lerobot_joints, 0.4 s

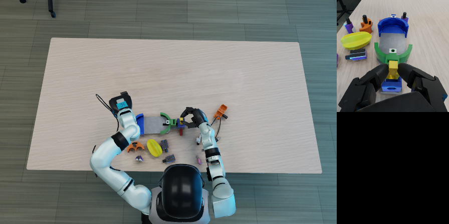R joints -43 -8 5 32 -24 12 13, 363 -16 106, -7 87 -49, 100 9 3, 13, tips -10 73 124, -9 93 122, -47 42 56. L joints -110 72 -94 -10 -14 71 -17, 351 232 256, -1 0 -100, 98 19 -1, 94, tips 19 25 124, 20 136 130, 46 40 54. Camera 59 57 1200, 30 0 -95, 3 -100 1
{"right_j1.pos": -43.3, "right_j2.pos": -7.9, "right_j3.pos": 4.9, "right_j4.pos": 32.3, "right_j5.pos": -24.0, "right_j6.pos": 11.7, "right_j7.pos": 12.5, "right_grip.pos": 14, "right_thumb_x.pos": -9.8, "right_thumb_y.pos": 72.6, "right_thumb_z.pos": 124.0, "right_index_x.pos": -9.0, "right_index_y.pos": 93.1, "right_index_z.pos": 122.4, "right_middle_x.pos": -46.9, "right_middle_y.pos": 42.3, "right_middle_z.pos": 55.6, "left_j1.pos": -110.2, "left_j2.pos": 72.4, "left_j3.pos": -93.7, "left_j4.pos": -10.2, "left_j5.pos": -14.5, "left_j6.pos": 70.6, "left_j7.pos": -17.2, "left_grip.pos": 100, "left_thumb_x.pos": 18.7, "left_thumb_y.pos": 24.8, "left_thumb_z.pos": 124.2, "left_index_x.pos": 20.5, "left_index_y.pos": 135.6, "left_index_z.pos": 130.1, "left_middle_x.pos": 45.8, "left_middle_y.pos": 39.6, "left_middle_z.pos": 54.1}

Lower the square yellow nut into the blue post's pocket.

{"right_j1.pos": -43.3, "right_j2.pos": -7.8, "right_j3.pos": 4.7, "right_j4.pos": 35.0, "right_j5.pos": -23.7, "right_j6.pos": 9.8, "right_j7.pos": 11.6, "right_grip.pos": 0, "right_thumb_x.pos": -9.9, "right_thumb_y.pos": 72.6, "right_thumb_z.pos": 124.0, "right_index_x.pos": -9.1, "right_index_y.pos": 93.2, "right_index_z.pos": 122.4, "right_middle_x.pos": -46.9, "right_middle_y.pos": 42.3, "right_middle_z.pos": 55.6, "left_j1.pos": -110.2, "left_j2.pos": 72.4, "left_j3.pos": -93.7, "left_j4.pos": -10.2, "left_j5.pos": -14.5, "left_j6.pos": 70.6, "left_j7.pos": -17.2, "left_grip.pos": 100, "left_thumb_x.pos": 18.7, "left_thumb_y.pos": 24.8, "left_thumb_z.pos": 124.2, "left_index_x.pos": 20.5, "left_index_y.pos": 135.7, "left_index_z.pos": 130.1, "left_middle_x.pos": 45.8, "left_middle_y.pos": 39.6, "left_middle_z.pos": 54.1}
